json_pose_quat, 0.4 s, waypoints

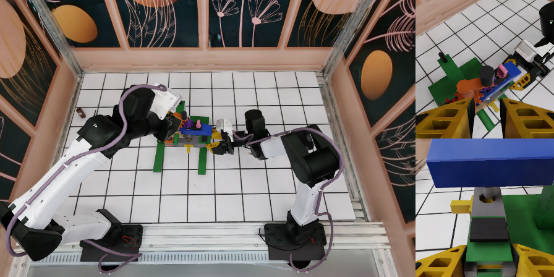R 310 -19 106, 5 97 -24, 100 -6 -1, 34. L 271 86 316, 59 -50 -63, -65 -76 0, 21. Camera -167 -5 967, 49 -1 -87, -1 -100 1
{"right": {"position": [0.310, -0.019, 0.106], "rotation": [0.428, -0.575, -0.536, -0.446], "gripper": 0.034}, "left": {"position": [0.271, 0.086, 0.316], "rotation": [0.147, 0.849, -0.311, 0.402], "gripper": 0.021}}

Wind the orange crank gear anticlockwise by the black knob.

{"right": {"position": [0.311, -0.020, 0.121], "rotation": [0.426, -0.577, -0.536, -0.445], "gripper": 0.000}, "left": {"position": [0.270, 0.086, 0.316], "gripper": 0.022}}
